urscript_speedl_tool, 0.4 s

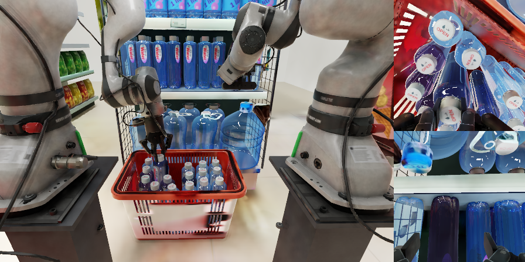R 159 121 904, 4 39 92, -100 2 4, 89. L -146 424 716, 13 97 -19, 81 1 58, 30. Camera 735, 0 39 92, 100 -1 0

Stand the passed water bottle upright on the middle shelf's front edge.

speedl(in_tool([0.218, 0.152, -0.093, -0.06, -0.03, -0.03]), a=5) # right
rq_move(0) # right
speedl(in_tool([-0.051, 0.001, -0.236, 0.00, 0.01, 0.00]), a=5) # left
rq_move(255) # left
